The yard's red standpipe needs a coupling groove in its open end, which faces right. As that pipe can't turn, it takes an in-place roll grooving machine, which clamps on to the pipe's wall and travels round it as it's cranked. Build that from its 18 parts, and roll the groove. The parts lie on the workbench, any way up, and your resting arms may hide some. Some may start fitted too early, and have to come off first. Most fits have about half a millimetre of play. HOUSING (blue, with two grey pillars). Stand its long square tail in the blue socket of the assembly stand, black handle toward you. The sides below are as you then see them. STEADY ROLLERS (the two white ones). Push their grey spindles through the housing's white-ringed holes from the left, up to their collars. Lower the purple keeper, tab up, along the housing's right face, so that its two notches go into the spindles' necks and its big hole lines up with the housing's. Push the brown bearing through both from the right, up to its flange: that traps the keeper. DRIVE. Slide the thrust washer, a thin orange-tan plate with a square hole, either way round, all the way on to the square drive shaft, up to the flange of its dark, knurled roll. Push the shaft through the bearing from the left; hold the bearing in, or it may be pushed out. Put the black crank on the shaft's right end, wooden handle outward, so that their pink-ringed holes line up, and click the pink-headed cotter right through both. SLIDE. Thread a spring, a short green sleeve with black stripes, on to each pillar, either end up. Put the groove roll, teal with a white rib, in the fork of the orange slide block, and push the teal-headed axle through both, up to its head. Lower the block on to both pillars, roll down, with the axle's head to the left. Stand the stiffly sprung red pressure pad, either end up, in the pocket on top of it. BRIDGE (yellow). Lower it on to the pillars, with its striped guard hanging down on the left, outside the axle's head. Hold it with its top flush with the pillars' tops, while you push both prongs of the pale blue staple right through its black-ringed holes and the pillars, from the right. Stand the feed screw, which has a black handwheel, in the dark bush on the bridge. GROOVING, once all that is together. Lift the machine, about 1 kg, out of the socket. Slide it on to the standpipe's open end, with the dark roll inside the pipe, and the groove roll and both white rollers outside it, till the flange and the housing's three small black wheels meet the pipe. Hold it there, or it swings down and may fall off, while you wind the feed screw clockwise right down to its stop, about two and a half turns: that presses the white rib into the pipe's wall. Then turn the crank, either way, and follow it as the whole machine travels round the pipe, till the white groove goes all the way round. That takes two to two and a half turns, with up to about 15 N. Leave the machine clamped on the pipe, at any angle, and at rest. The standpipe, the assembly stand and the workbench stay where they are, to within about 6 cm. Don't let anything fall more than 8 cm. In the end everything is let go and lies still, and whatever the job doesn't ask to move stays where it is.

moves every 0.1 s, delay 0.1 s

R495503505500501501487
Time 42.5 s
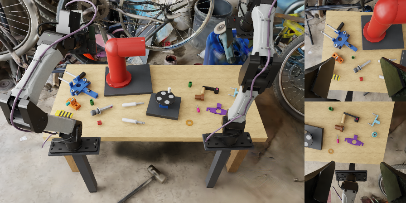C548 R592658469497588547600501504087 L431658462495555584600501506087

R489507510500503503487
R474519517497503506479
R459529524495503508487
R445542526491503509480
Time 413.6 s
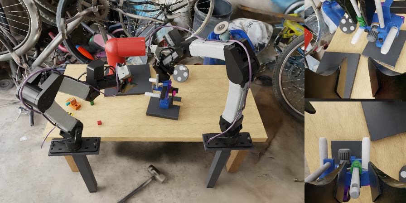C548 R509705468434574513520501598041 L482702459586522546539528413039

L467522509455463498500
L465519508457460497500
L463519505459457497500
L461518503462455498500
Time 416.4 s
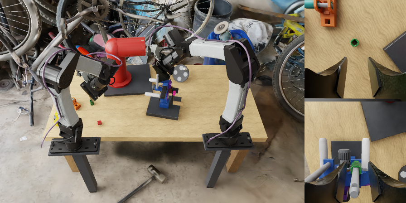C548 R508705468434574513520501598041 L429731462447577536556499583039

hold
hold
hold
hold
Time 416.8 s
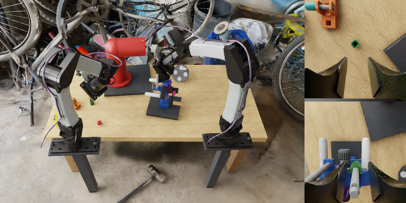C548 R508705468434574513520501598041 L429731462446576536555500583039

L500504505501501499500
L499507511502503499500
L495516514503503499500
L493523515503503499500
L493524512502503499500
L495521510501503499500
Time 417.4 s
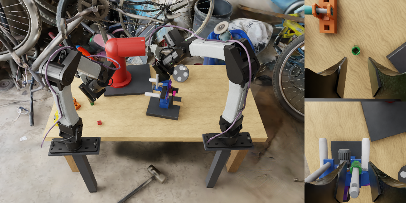C548 R508705468434574513520501598041 L425738464445576535555501583039

L498515510502503498494
L500513509501502498494
L499512504500502498500
L499512500498502499500
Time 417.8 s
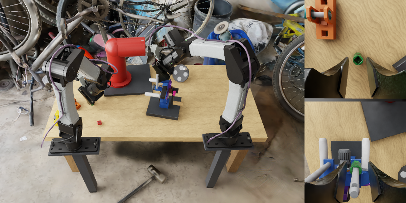C548 R508705468434574513520501598041 L423743465444575535555502583034

L500508500
L503505501
L504503502
L504502502
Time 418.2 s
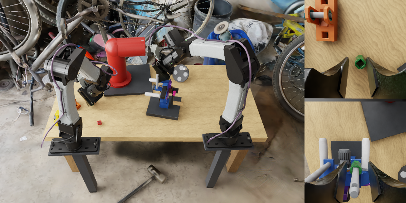C548 R508705468434574513520501598041 L422745464444575534555503583034

L504502502
L504502501
L504502501
L503502500
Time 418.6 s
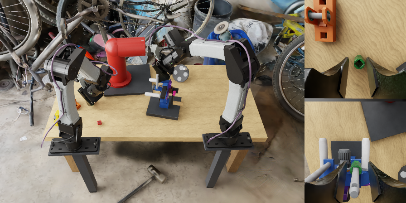C548 R508705468434574513520501598041 L422745465445576535556503583034

L502502500
hold
hold
hold
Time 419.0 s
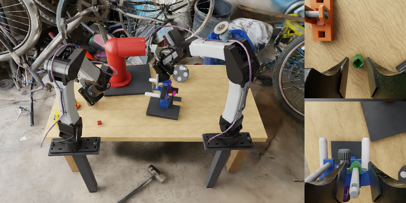C548 R508705468434574513520501598041 L423745465446577535557503582034

hold
hold
L500499500500499500466
L500500500500499500466
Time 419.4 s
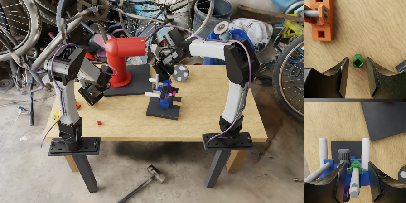C548 R508705468434574513520501598041 L423745465446577535557503582018

L500500500500499500483
L500499500500499500483
L500499500500499500482
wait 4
R506499498 L499494497499500501490
R512498496499499499500 L497489492497500501490
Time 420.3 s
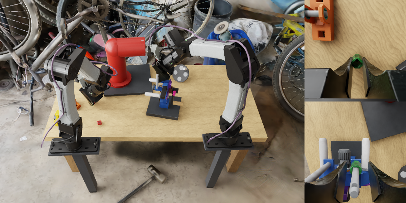C548 R509705468434574513520501598041 L423745465446577535557503582018

R516494494499500499500 L498483491496501501490
R518490492 L499476492496502501490
R513481493501503503500 L511470498496509499490
R508475494502505506500 L523468503495515497490
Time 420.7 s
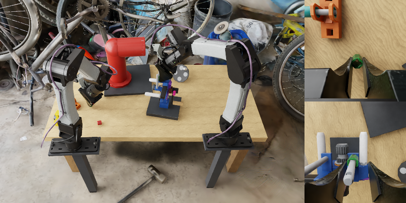C548 R512703469434574514521501598041 L422742462445578531557507582018

R506465493502511513500 L543462504492528495490
R505459491502516518500 L559458502489538494490
R506451488502520526500 L567451501490543494490
R505442488503522533500 L567447500491544494490
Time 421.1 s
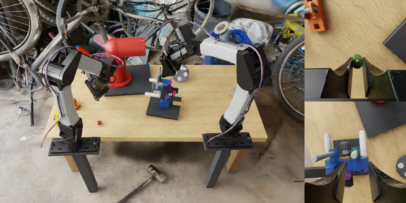C548 R515692466428565524532501595041 L438731465460583540578507562018

R509438483503522540500 L560449496493541496490
R510436480504521545500 L554451494493539496490
R514442473503517550500 L553449489494540497490
R517447469503514552500 L554444488495542497490
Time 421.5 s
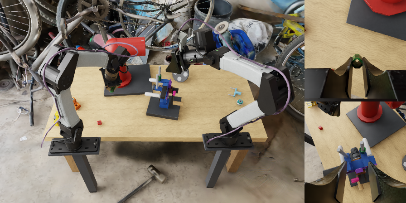C548 R521677457416534543549514586041 L456718466481587546596506529018

R519465469502510549500 L560436485497547497490
R518477469502506545500 L563431483499550496490
R514492476501503535500 L566429479502554495490
R512501481500501527500 L568431476504556495490
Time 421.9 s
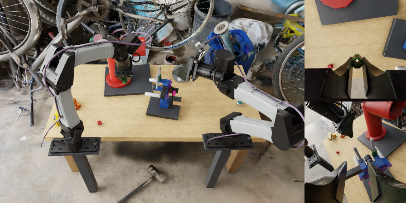C548 R528676447414500552548534580041 L476699464506588548599502484018

R508504489499501517500 L570437474507557494490
R505510494498501510500 L572442474509557494490
R502505497499501506500 L567456478510551494490
R502501498501501505500 L562465482511545494490
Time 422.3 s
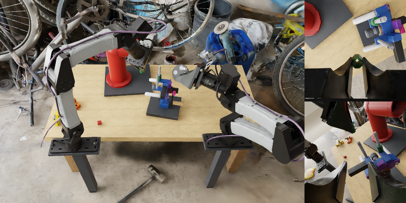C548 R530680444415493552545542579041 L498680458536582544578499438018

R502496499502501505500 L547480486510534494490
R502496499502501505500 L538488490509526493490
R502497500502501504500 L525496493506517494490
R502497500503501504500 L517503495504511495490
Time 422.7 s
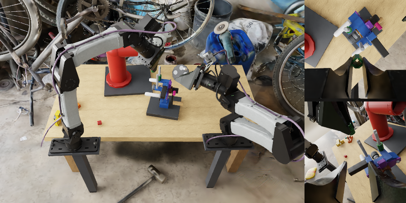C548 R530680444415493552544543579041 L506678454548580537561501421018

R501497500502501503500 L513504496503507496490
R501495500502501503500 L512500497503506496490
R500495500 L514492498504506494490
L514490499504506494490
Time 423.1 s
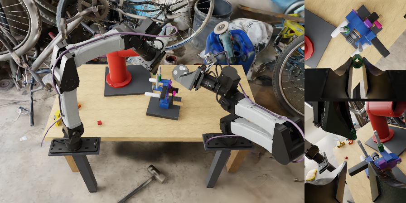C548 R530679444415489552543542580041 L506681454546581535560501420018

L514490499504506494490
R501502502 L514491498504506494490
R501503502 L513491498504505494490
R500502502 L509493499503504496490
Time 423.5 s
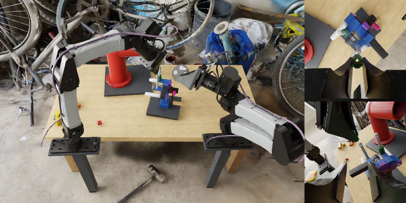C548 R530678443415488552543542580041 L508681453550579535557501418018

L504494500502502497490
L501494501
L499495500
L498496500
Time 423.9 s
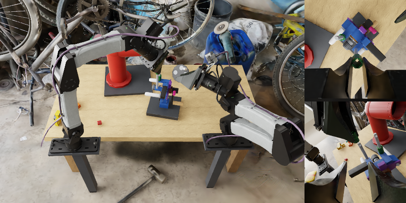C548 R530678444416488553544542579041 L510680453552578535555501416018

L498497500
L498497499
L498497500
L498498500
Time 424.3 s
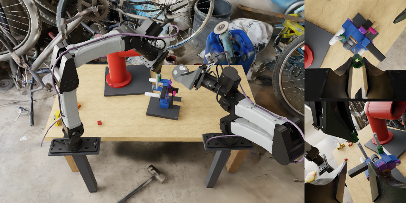C548 R530679444416489553544542579041 L510680453553577536555501416018

hold
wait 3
L500502502
L501504503501500499490
L500507503
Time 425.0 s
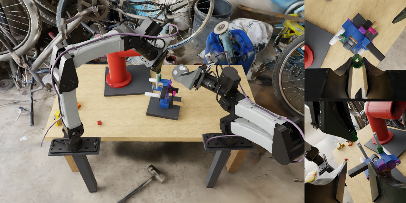C548 R530679444416489553544542579041 L510680453553577536555501416018

L500509502500500500490
L501504502
L501500502
L501500502
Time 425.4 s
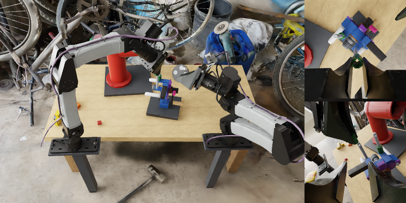C548 R530679444416489553544542579041 L509682453552578535555501416018

L501500502
L502499503
L502499503
L501499502
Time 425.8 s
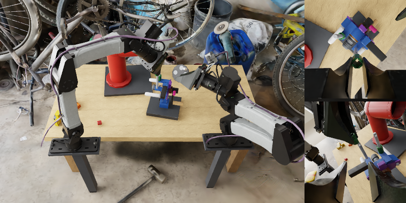C548 R530679444416489553544542579041 L509682453552578535555501416018

hold
hold
hold
hold
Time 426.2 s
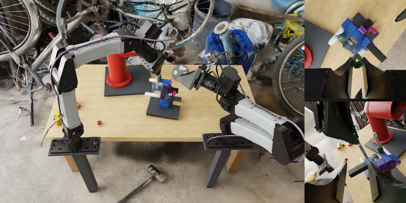C548 R530679444416489553544542579041 L510682453553577535555501416018

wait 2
L498499499499500501490
L497498499498500502490
L498494500
L500491501499500501490
L502493502500500500490
L503498502500500500490
L501504501
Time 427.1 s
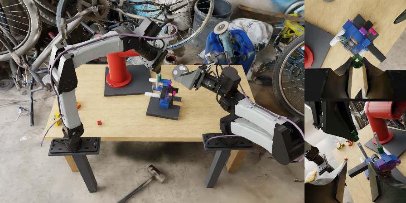C548 R530679444416489553544542579041 L510680454554576536555501416018

L500507500
L500507500
L499506500
hold
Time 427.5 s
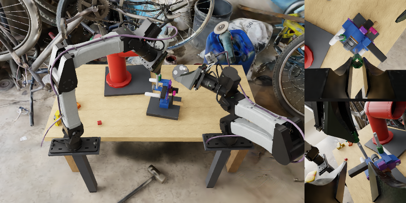C548 R530679444416489553544542579041 L509682454553577535555501416018

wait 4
L501501500
L502502501
L503505501
L503507500
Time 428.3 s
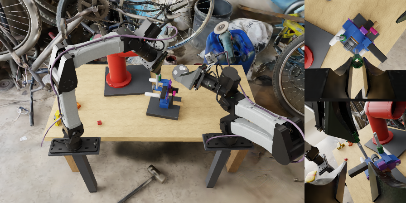C548 R530679444416489553544542579041 L510682454554576536555501416018

L501509499
L500509498
L501506499
L501501499
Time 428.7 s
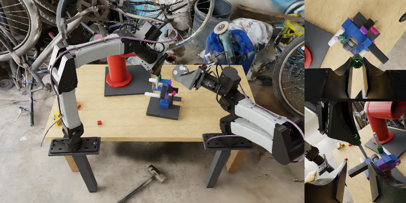C548 R530679444416489553544542579041 L509685454553577535555501416018

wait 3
L502503498499500501490
L503507498
L503513499
L503519500
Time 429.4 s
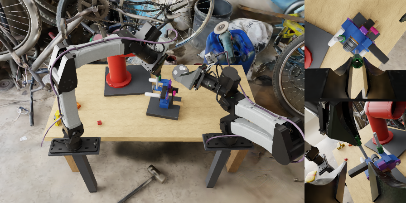C548 R530679444416489553544542579041 L510686454553577535555501416018

L502523500
L502523499499500501490
L502521500
L502519500
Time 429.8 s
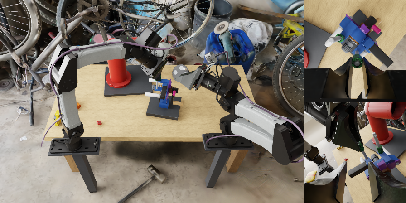C548 R530679444416489553544542579041 L509692454552578535555501416018

L502519500
L502519499
L501520499
L501520499
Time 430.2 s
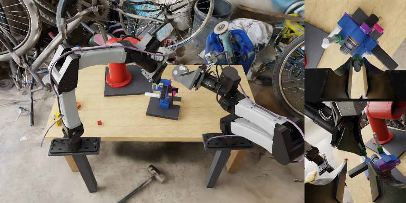C548 R530679444416489553544542579041 L510697454553578535555500416018

L500521499
L500522498
L498521497498500503490
L496520495497500504490
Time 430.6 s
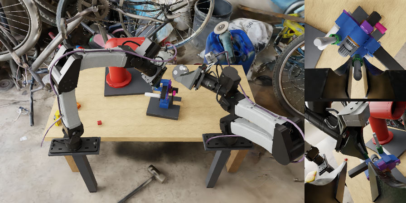C548 R530679444416489553544542579041 L509702454553577535555500416018

L496516495497500504490
L496515495497500504490
L496513495497500504490
L496512495497500505490
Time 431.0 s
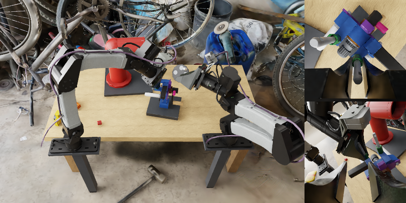C548 R530679444416489553544542579041 L509703454553577535555500416018

L496512496497500505490
L495512496497499504490
L495512497497499504490
L495511497497499504490
L495511497497499504490
L496510497498500504490
L496508497498500504490
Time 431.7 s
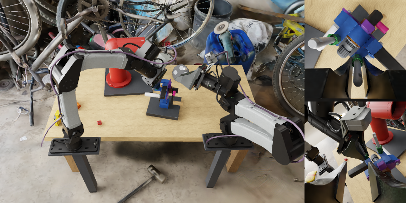C548 R530679444416489553544542579041 L509704454553577535555501416018

L496508497498500503490
L497507497498500503490
L497507497498500503490
L497507498498500503490
L497507498498500503490
L497506498498500503490
L497507497498500503490
L497507497
L497506497
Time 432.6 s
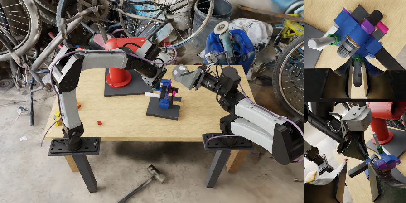C548 R530679444416489553544542579041 L509704454553578535555501416018

L497507497
L497507497
L499503499499500501490
L500500500500500500490
L500501500500500500516
L499501499500500500516
L500501499500500500514
L505490503503500496500
L510481507505500493500
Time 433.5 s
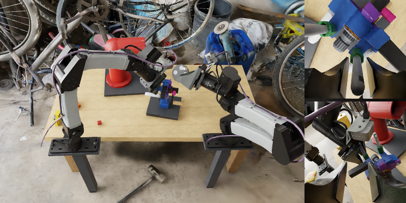C548 R530679444416489553544542579041 L506710451546583530555500416033

L512479508506500492500
L512479508506500492500
L512480508505500492500
L511481507505500492500
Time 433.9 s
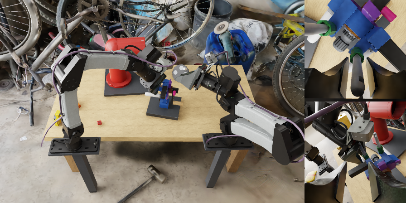C548 R530679444416489553544542579041 L506709452547583531555500416033

L509482506504500493500
L507484505504500495500
L504489503502500496500
L503494502
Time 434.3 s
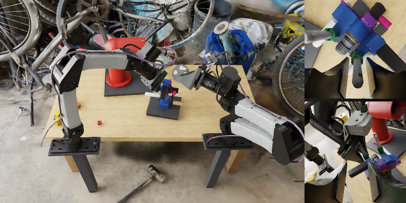C548 R530679444416489553544542579041 L508706453551579534555501416033

L502497501
hold
hold
hold
hold
